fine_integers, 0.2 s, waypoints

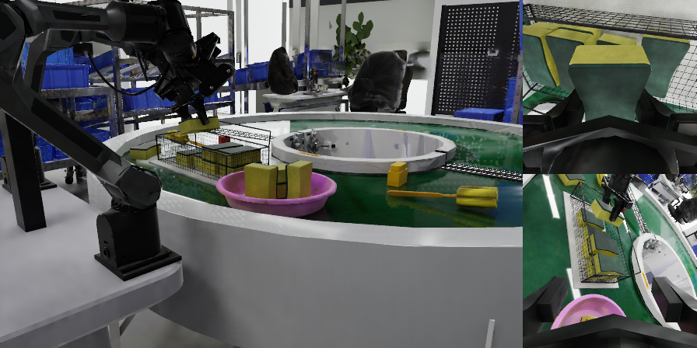R 218 -160 279, 61 66 -44, 71 -21 67, 85. L 432 139 140, 32 -29 -90, -1 95 -31, 51. Camera -315 -960 327, 65 72 -25, 74 -67 0
21849,-16012,27912,17822,19725,16579,8479,43235,13874,13971,-842,27865,-4432,5077

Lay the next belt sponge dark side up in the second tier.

21862,-16038,27911,17832,19723,16579,8470,45079,12882,15042,-775,27454,-5249,3571
